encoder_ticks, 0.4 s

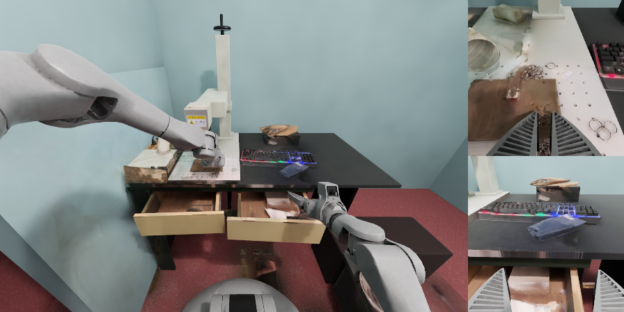R joints -92 -2 6 -137 2 -49 5, 423 -270 9, 91 0 -41, 0 -100 0, 119. L joints -39 22 141 -88 -147 -6 33, 613 115 31, 71 -2 -70, -3 -100 1, 17. Base. Camera -121 26 510, 87 0 -50, 0 -100 0
1005,2026,2122,493,2073,1487,2102,119,1608,2295,3656,1051,379,1983,2427,17,0,0,2048

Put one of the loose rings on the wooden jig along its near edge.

1005,2026,2122,493,2073,1487,2102,119,1615,2294,3658,1054,383,1975,2425,32,0,0,2048
